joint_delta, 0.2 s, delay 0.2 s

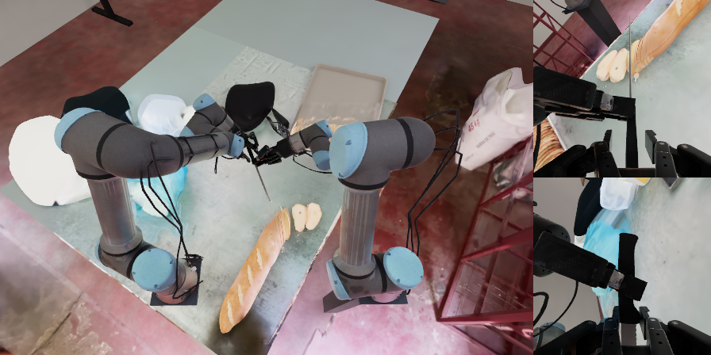R joints 98 -60 117 -141 -28 168, 454 76 204, -18 87 -47, 16 -44 -88, 28. L joints 64 -66 111 -138 -126 -41, 489 92 198, -23 -54 -81, -31 83 -47, 46. Camera -170 15 1193, 49 2 -87, 0 -100 -2

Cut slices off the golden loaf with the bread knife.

R500500500499500500472 L498502501495501504460
